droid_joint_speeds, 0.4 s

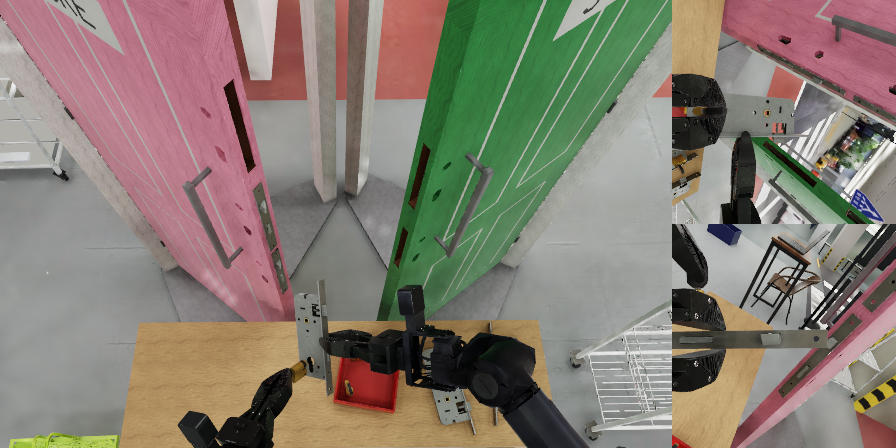R joints -15 -35 30 -104 -75 50 4, 414 10 95, 30 81 -50, 48 -58 -66, 20. L joints 41 14 -6 -130 36 19 -6, 345 92 108, 82 -45 -34, -23 -82 52, 6. Camera 149 -3 1148, 44 -1 -90, -4 -100 0

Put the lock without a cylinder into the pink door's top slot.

[0.40, -0.50, -0.32, -0.43, -0.09, -0.19, 0.14, 1.00, -0.22, 0.32, -0.12, 0.09, -0.02, 0.07, -0.03, 1.00]
